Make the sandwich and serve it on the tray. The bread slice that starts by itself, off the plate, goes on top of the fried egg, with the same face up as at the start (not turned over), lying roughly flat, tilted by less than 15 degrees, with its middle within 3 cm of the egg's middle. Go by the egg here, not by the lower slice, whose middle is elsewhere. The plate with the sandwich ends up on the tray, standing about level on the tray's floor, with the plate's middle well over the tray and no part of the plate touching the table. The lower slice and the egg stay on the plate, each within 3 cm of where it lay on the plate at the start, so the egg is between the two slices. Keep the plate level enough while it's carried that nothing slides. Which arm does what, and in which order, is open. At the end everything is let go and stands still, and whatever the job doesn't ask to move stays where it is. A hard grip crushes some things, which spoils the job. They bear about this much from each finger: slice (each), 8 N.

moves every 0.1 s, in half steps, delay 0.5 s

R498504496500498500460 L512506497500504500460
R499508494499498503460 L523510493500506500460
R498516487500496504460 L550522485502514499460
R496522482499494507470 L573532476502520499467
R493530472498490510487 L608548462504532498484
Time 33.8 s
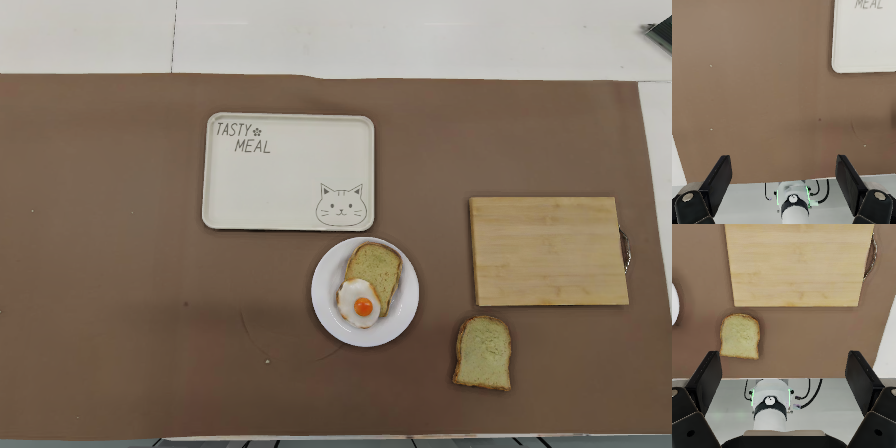C581 R611596262503600493600497501088e603550150 L388590269504600497600496496087e397553157

R492538464500488513493 L633558445505540497489
R488546452501484520500 L652566429507546497500
R487554440500482522500 L662570421509548496500
R483564428500480524500 L662572416508548494500
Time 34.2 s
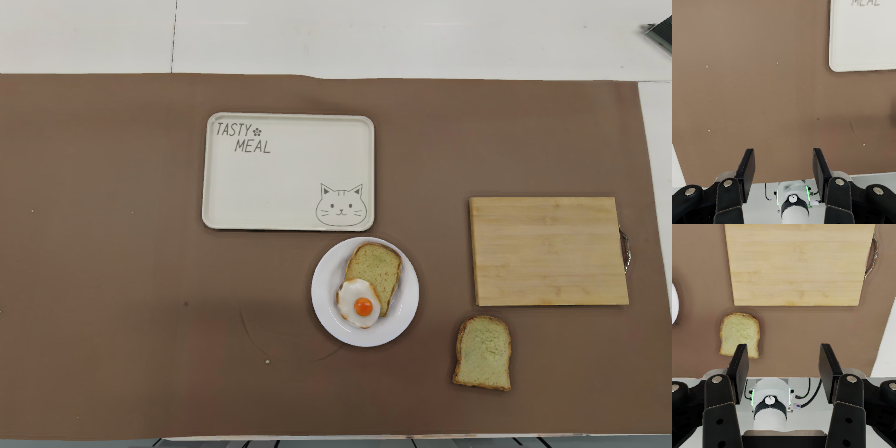C581 R611598261503600491600497502047e603550150 L393593269504600497600496492047e398552156

R483570422500478527500 L660574417508548494500
R480578416500478529500 L657574420508548494500
R479580415501476530500 L656574423507550492500
R479582415501476530500 L658574427505550493500
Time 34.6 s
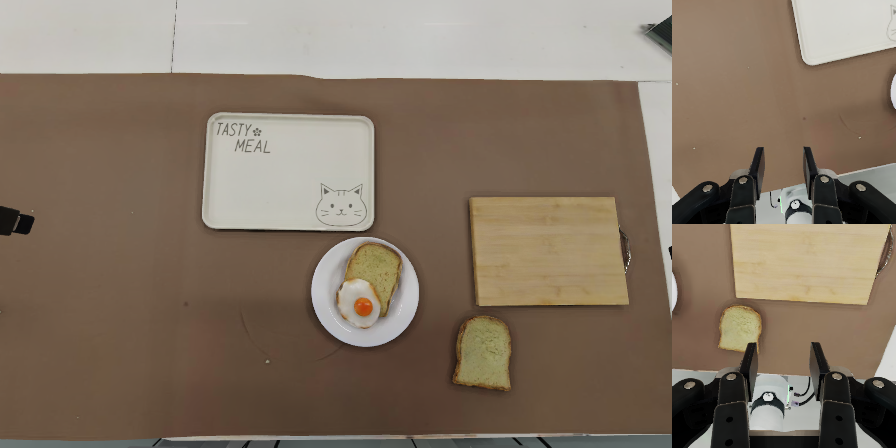C581 R610604257498599488600503508040e604549147 L415602265504600497596496472036e401551150

R479582415501476530500 L656572428505550493500
R477580416501478530500 L656570432506548495500
R476580418501478530500 L657570434505548493500
R476578418501478530500 L659570437505550493500
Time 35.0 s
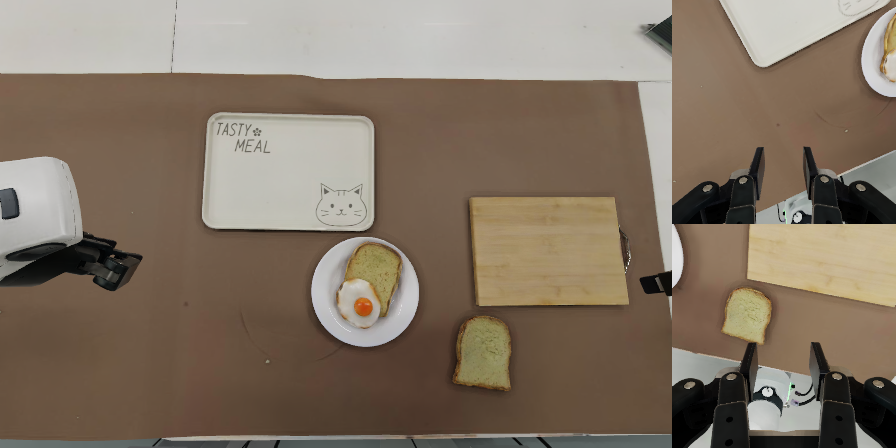C581 R608616247488598483597515518040e605549140 L441613256505600498586495449036e403550142

R475578421501478530500 L661574443505550493500
R475578421501478530500 L664576448504550494500
R474578422501478530500 L666578449504550494500
R475578424502480528500 L668578453504550494500
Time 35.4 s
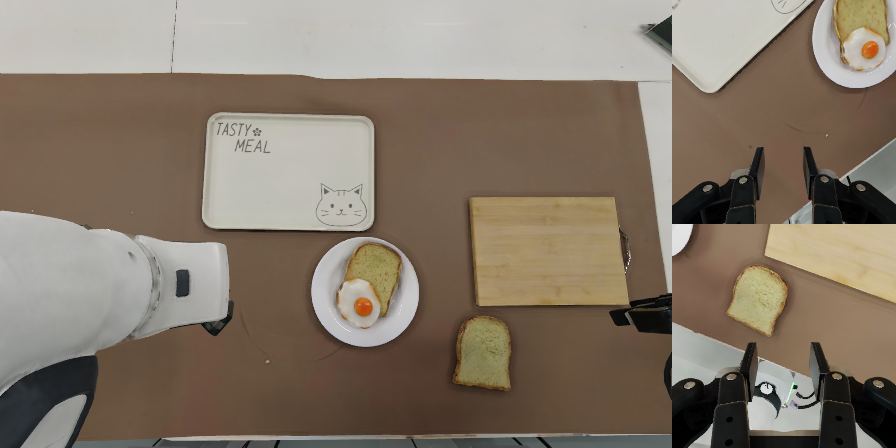C581 R606628236477595478591529529040e606548134 L466625246506600499571495429036e406550141

R473576424502480528500 L667578456504550494500
R472578427501482526500 L667574460505550496500
R473578429501482526500 L669572464505550497500
R473576440503482525500 L672570466505550497500
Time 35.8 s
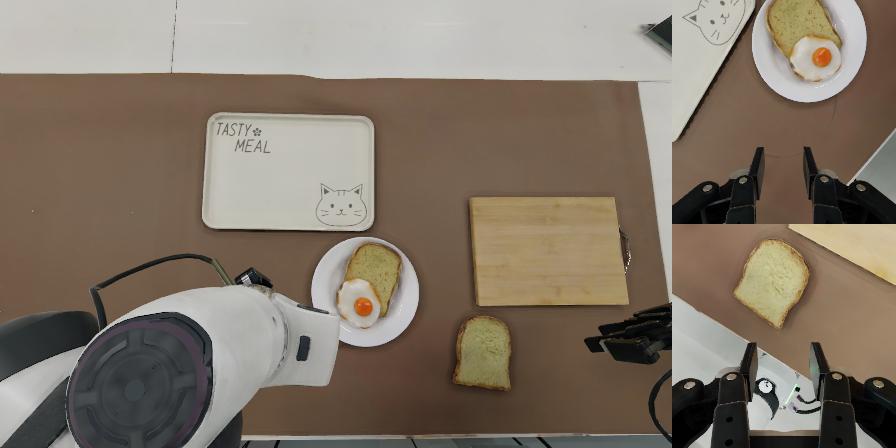C581 R605641225468590471583542538040e607548131 L491635236509600500551496414036e410551144

R475574448504482527500 L677572466505550497500
R477570460502486523500 L679574467505548496500
R482568471501488521500 L679578467503546496500
R483566484501492515500 L664584472503546496500
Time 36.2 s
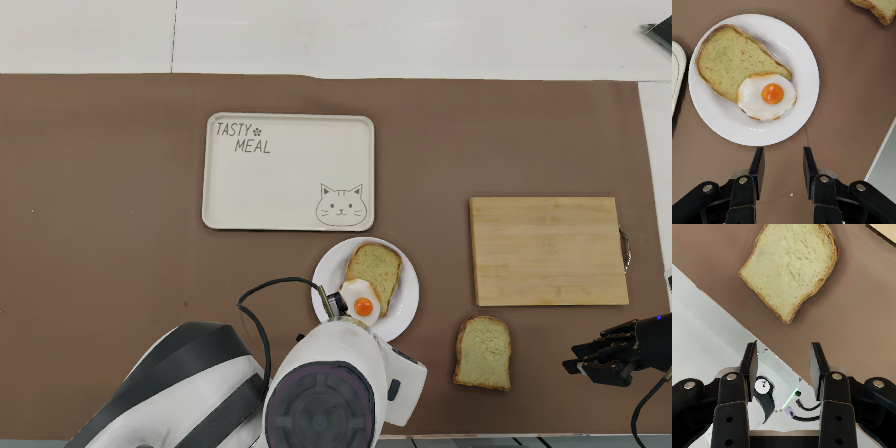C581 R602654214461585464573552544040e608548131 L515648227511599499528496404036e418554153

R485566492501496511500 L652590479505546496500
R486558498501498506500 L619592490505534496500
R487550502 L590590497503522496500
R491536504503500505500 L558570505504512498500
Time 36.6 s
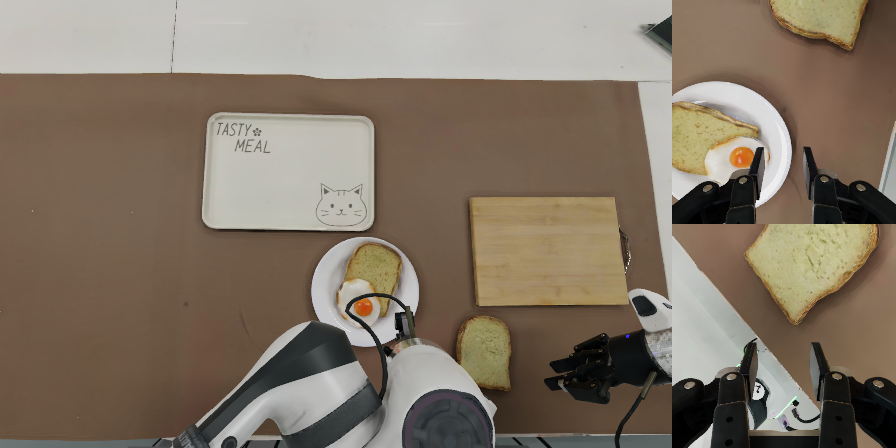C581 R600664206456580460563559550040e608548132 L539659219512599499505498400036e430562164

R491526504504502505500 L535550512504508498500
R494516505504502505500 L520522515504506500500
R494510505504502505500 L513504514506504499500
R491506504505502506500 L511494513506504499500
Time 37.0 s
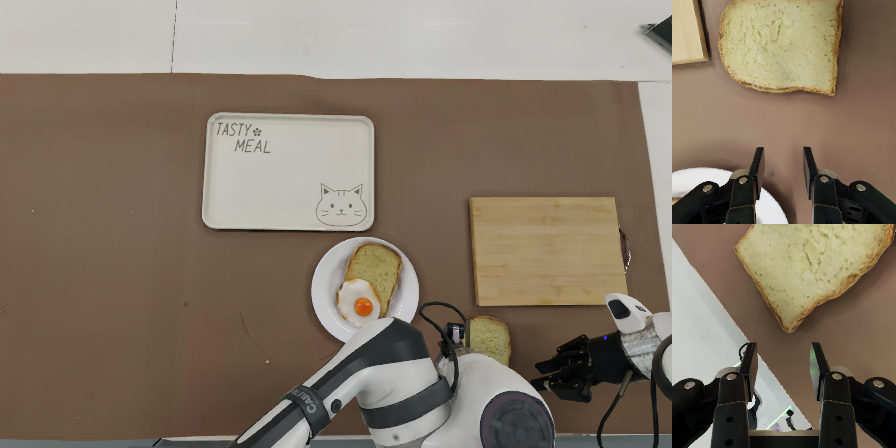C581 R599672204455579458561561551040e608549137 L557673214513599497487498401036e441573172

R491506504505502506500 L509494509506504499500
R493506503504502505500 L509494509506504499500
R496506502 L508496507506504499500
R498504501 L507496505
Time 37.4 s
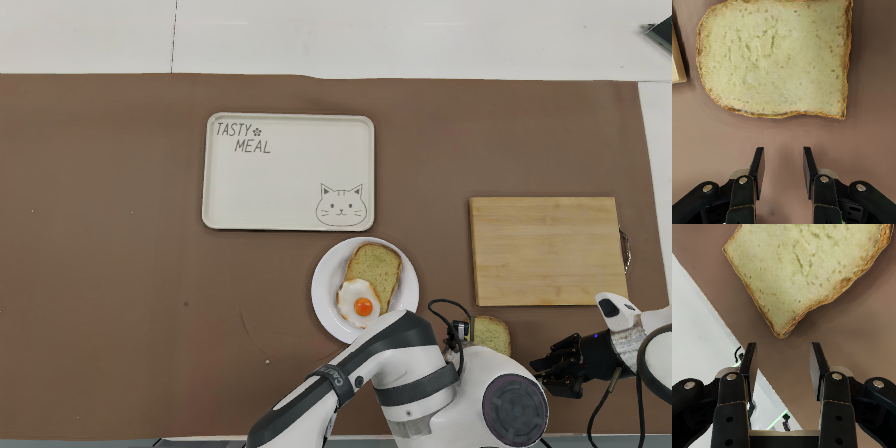C581 R599675204456579458561561550040e608549139 L560680215513599495485497401036e446578175

L504498505
hold
hold
hold
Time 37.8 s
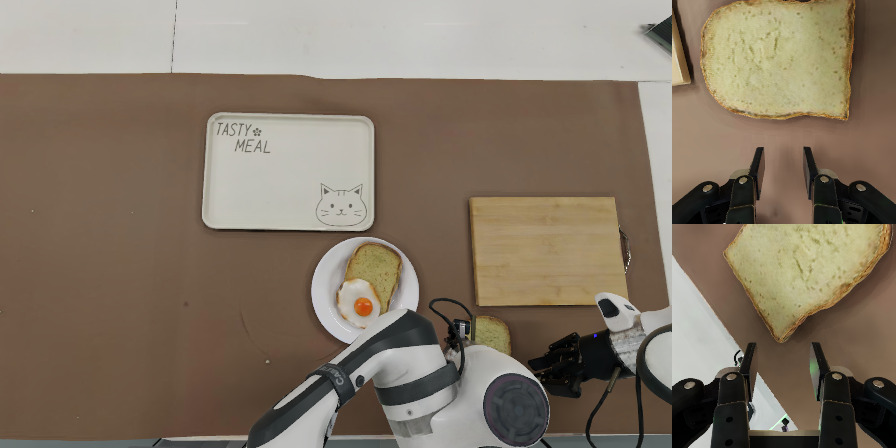C581 R598675205454579460560561551040e608549139 L561680215514599497485499401036e446578175

hold
hold
hold
R498504501 L501506497
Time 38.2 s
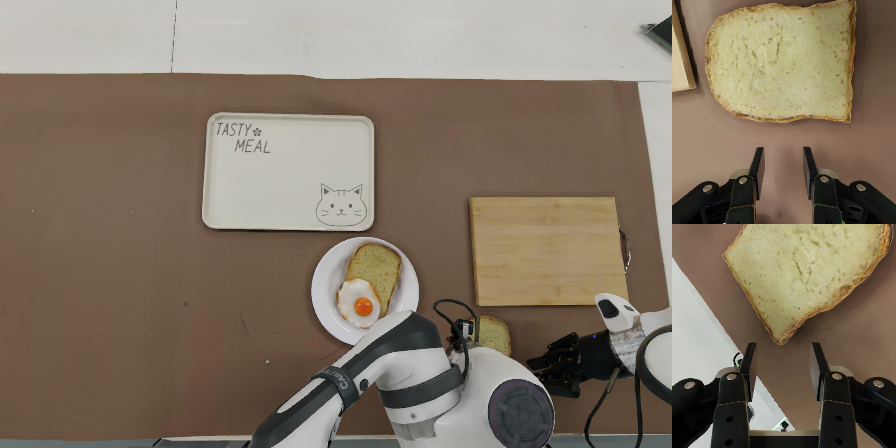C581 R598676205453579460560561551040e608549139 L562680216514599498484500401036e446578174

R498510501 L502512499
R498514501 L504514498
R498518501 L504520498
R496520500 L505524496
R496520502 L505524496
R496520500 L505524496
R496520502 L504524498
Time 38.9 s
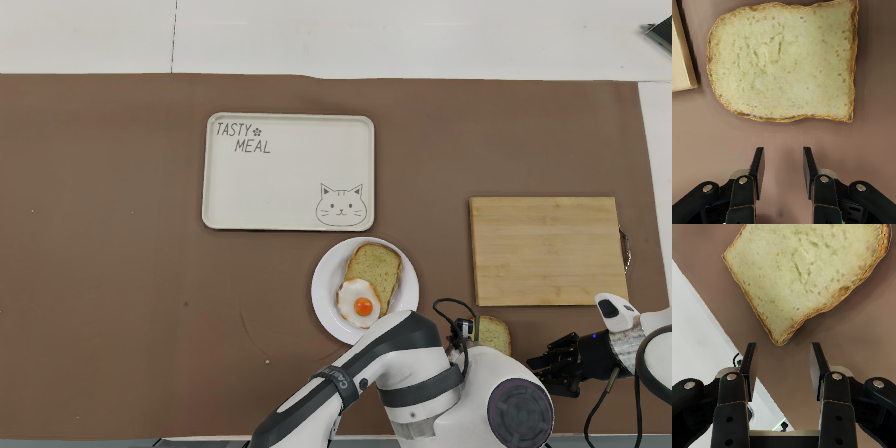C581 R598676205453579461560561551040e608549139 L562680216514599498484500401036e447579174

R496518500 L504522498
R496520502 L502522499
R496520502 L502522499
R496520502 L502522499
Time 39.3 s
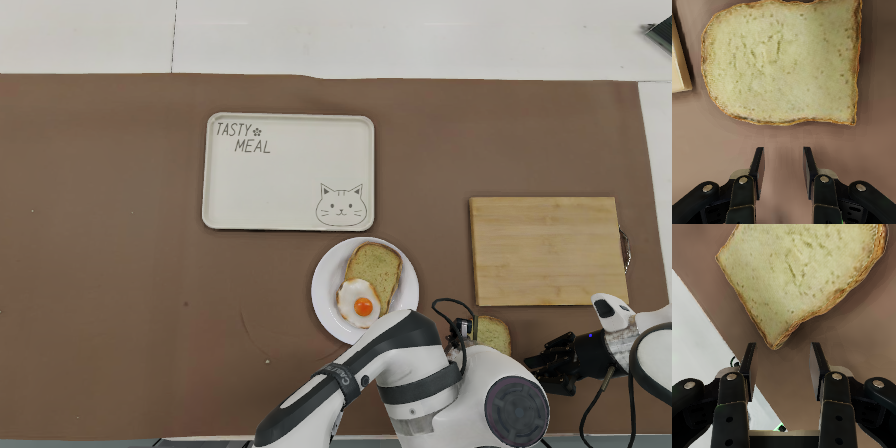C581 R598679205453579461560561551040e608549141 L562683216514599498483500401036e447580175

R496520500 L501522497
R496520500 L501524497
R496520500 L501522497
R496520502 L501522497
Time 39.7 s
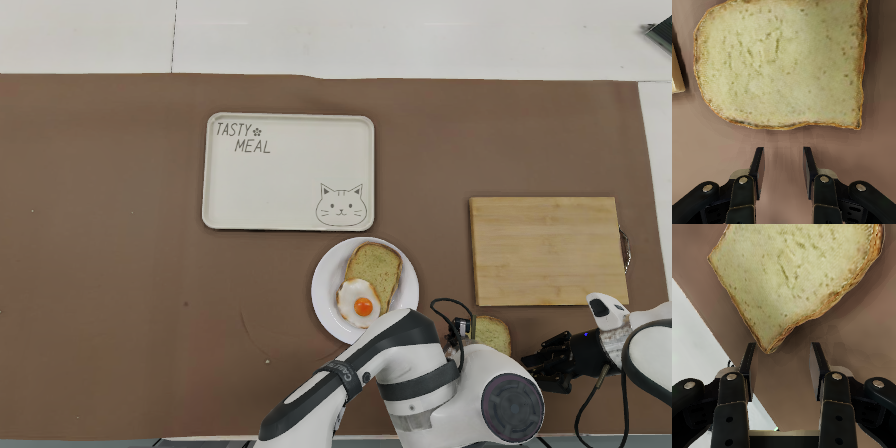C581 R598681205453579461560561551040e608549143 L562685216514599498483500401036e448581175

R496520502 L499524498
R496520502 L499522498
R497520499 L498524496
R497522499 L498530496
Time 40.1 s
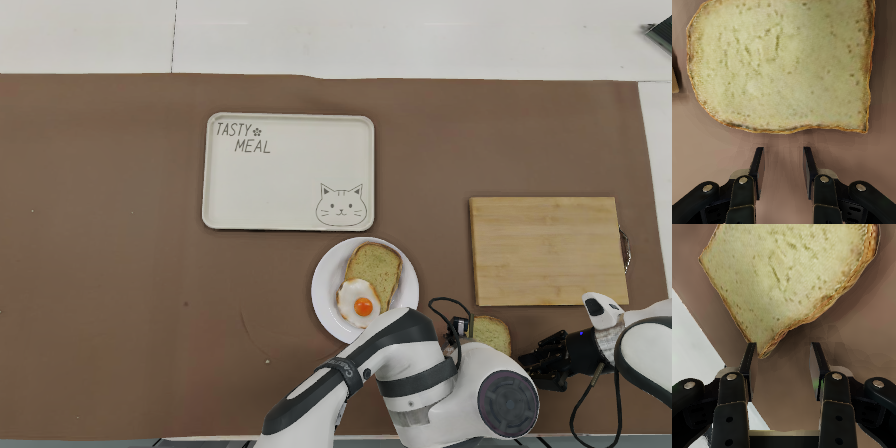C581 R598684205453579461560561551040e608549145 L562688216514599498483500402036e449582176

R500500500 L500500500500500500500
hold
hold
hold
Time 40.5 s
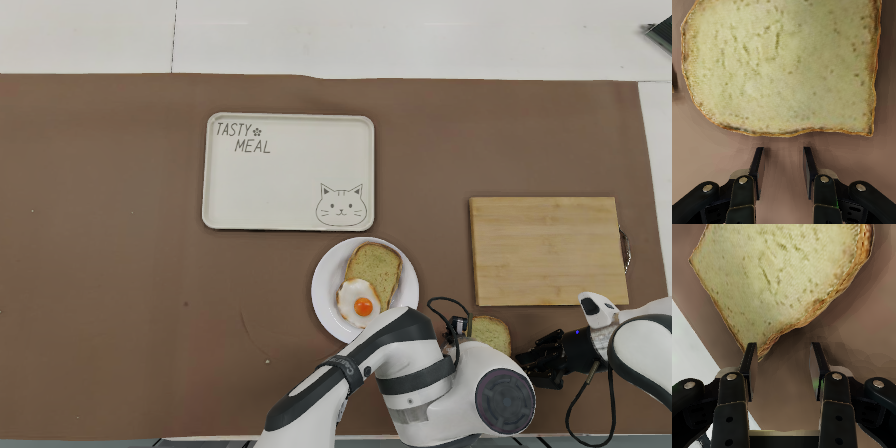C581 R598686205453579461560561551040e608550147 L563689216514599498483500402036e449582176

R492494502
R486488502 L496500500
R473490504 L496500500
R463492507 L493500499
R457494507 L491500500
R454496506 L489498501498498501500
R457498507 L488498499
R456500505 L487498500
R460500504 L485498501
R461500503 L484498499
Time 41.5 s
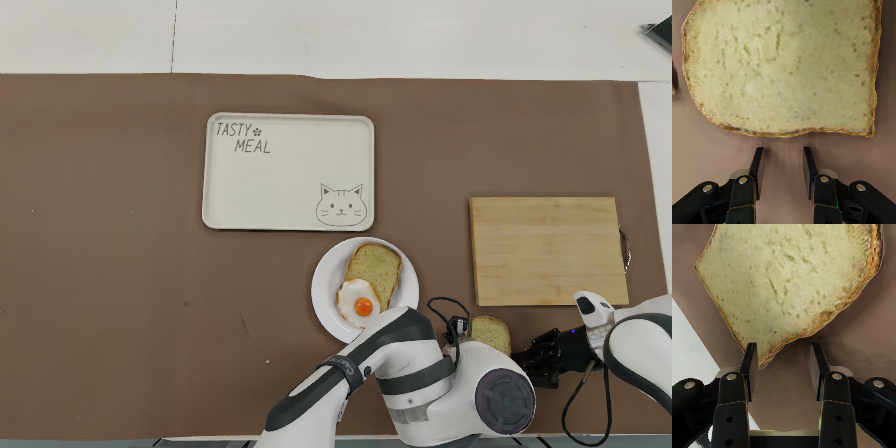C581 R594685206452579460559562552040e607550147 L563689216514599498483501402036e449582176

R470500503 L484498499
R474500501 L487498495
R476500500 L488498493
R478498500 L489498490
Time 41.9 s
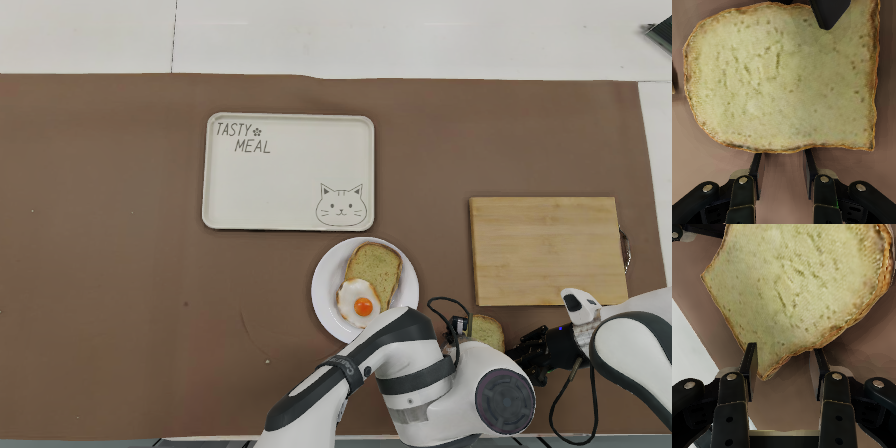C581 R589685207453579460558562553040e606550147 L563689216514599498483501402036e449582176

R478498500 L489498490
R479498501 L490498489
R480498501 L492498488
R485498501 L496498491
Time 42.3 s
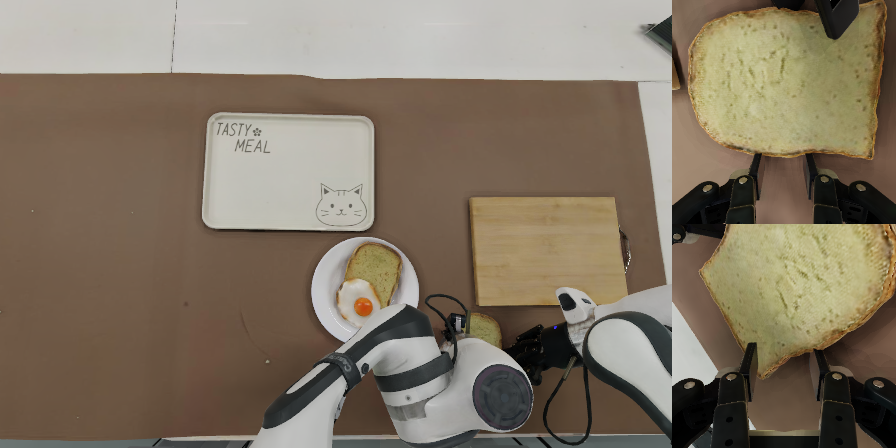C581 R588685207453579460559561553040e606550148 L562689217514599498483501401036e448582177

R489498501 L500498491
R492498502 L504498494
R494498501 L506498495
R496498502 L507498497
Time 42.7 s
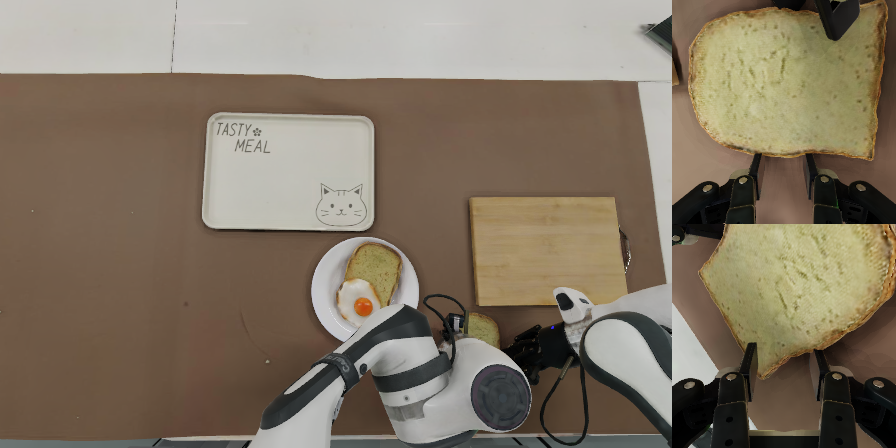C581 R586685207453579460560561552040e606550148 L561689217513599498483501401036e448582176

R496498502 L509498496
R496498502 L509498496
R493492503 L511492499
R489486505501500502500 L512486501500498496500
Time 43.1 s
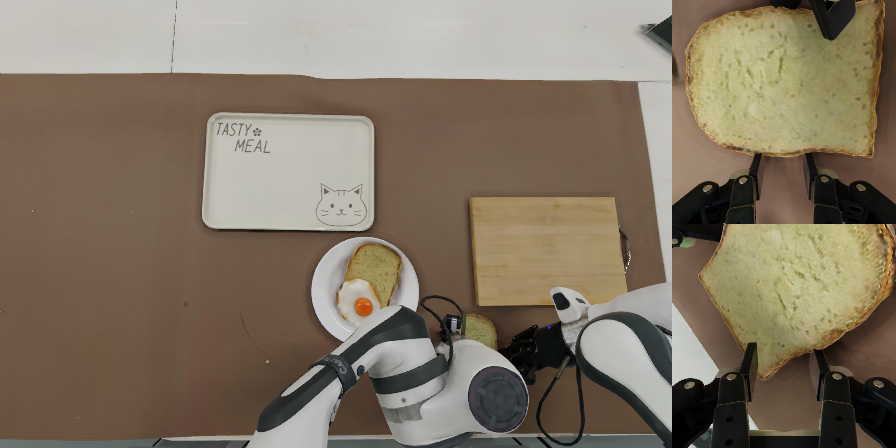C581 R586685207454579460560561551040e605550148 L560689217513599498483500401036e447581176

R486478507 L508480503
R481472507 L504476505
R477462509 L500468504
R474454510502500504500 L495462504498500496500
R468442513 L489452505
R463432515 L484446508
R456418519 L476434509
R450410521 L470428512496504497500
R437410526 L457426516
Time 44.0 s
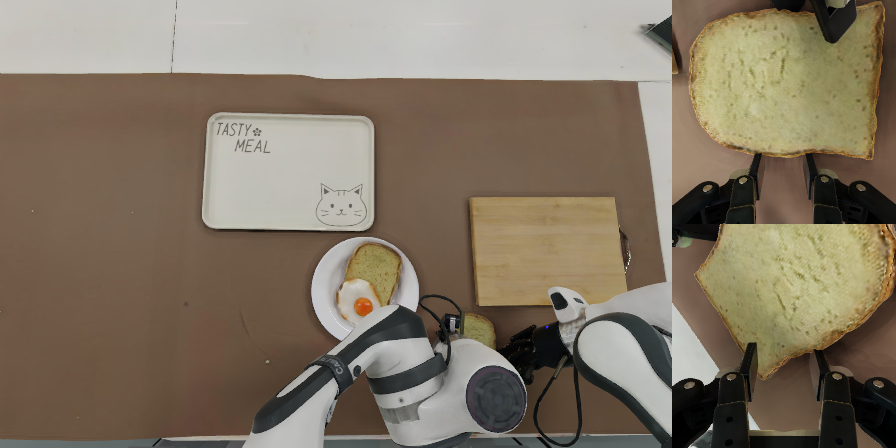C581 R584685207454579460561561551040e605549146 L558687217513599498484500401036e446579176

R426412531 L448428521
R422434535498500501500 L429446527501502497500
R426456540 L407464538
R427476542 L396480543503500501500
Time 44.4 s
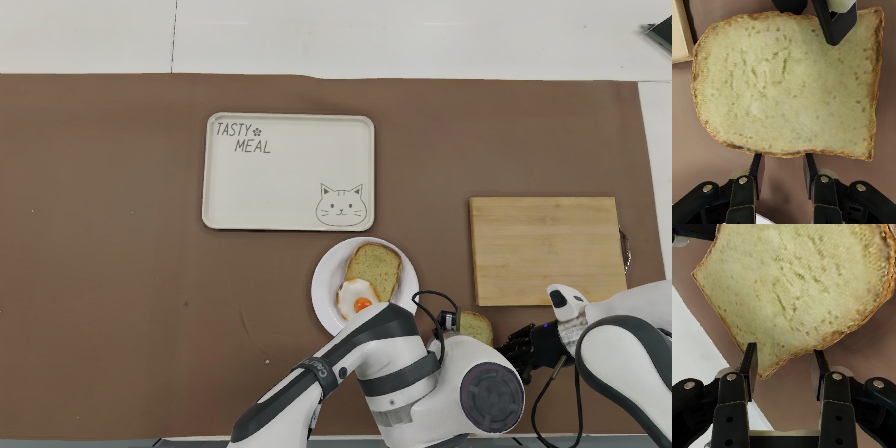C581 R579678209454579460561561551040e605549143 L553680220513599497484500401036e442575175

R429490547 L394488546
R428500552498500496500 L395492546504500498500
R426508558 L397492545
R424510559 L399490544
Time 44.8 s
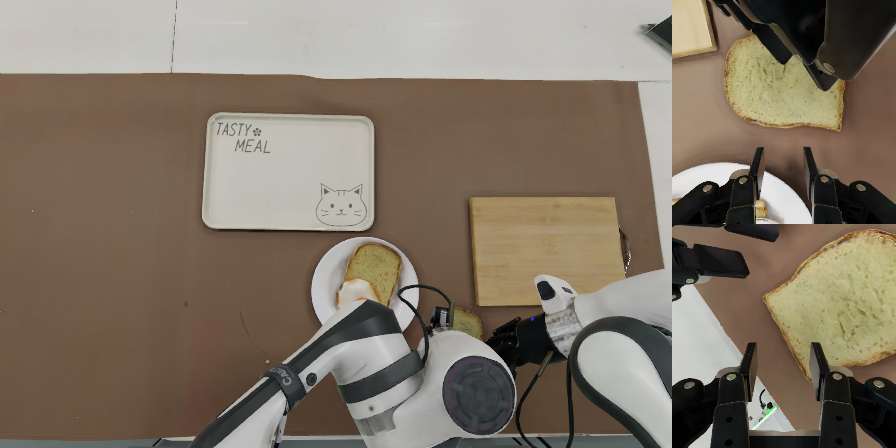C581 R565668214452579462560562551041e604549141 L547671222516599496482499402036e435569173

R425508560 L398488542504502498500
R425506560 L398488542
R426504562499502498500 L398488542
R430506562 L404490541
